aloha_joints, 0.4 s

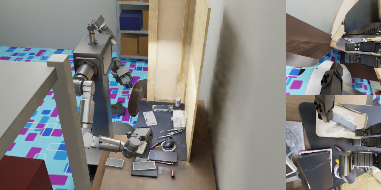R joints -89 44 -120 83 136 -58 51, 360 -348 27, 5 0 -100, -67 -74 -4, 77, tips -58 -49 146, -86 -144 146, -54 -151 141, -6 -90 64. L joints -35 -51 -94 130 -133 -47 -40, 181 204 111, 22 -2 -98, 71 -68 17, 21, tips -57 92 118, -57 116 114, -34 142 123, -11 105 31. Camera 494 -1623 1291, -8 82 -56, 99 10 0
[-0.617, -0.888, -1.645, 2.276, -2.324, -0.818, -0.690, 0.17, -0.057, 0.092, 0.118, -0.057, 0.116, 0.114, -0.034, 0.142, 0.123, -0.011, 0.105, 0.031, -1.546, 0.775, -2.092, 1.451, 2.378, -1.012, 0.893, 0.62, -0.058, -0.049, 0.146, -0.086, -0.144, 0.146, -0.054, -0.151, 0.141, -0.006, -0.090, 0.064]

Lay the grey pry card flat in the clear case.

[-0.617, -0.888, -1.645, 2.276, -2.324, -0.818, -0.690, 0.17, -0.057, 0.093, 0.118, -0.057, 0.116, 0.114, -0.034, 0.141, 0.123, -0.011, 0.105, 0.031, -1.541, 0.786, -2.090, 1.432, 2.375, -1.025, 0.886, 0.61, -0.059, -0.048, 0.147, -0.085, -0.144, 0.146, -0.054, -0.150, 0.141, -0.006, -0.090, 0.064]
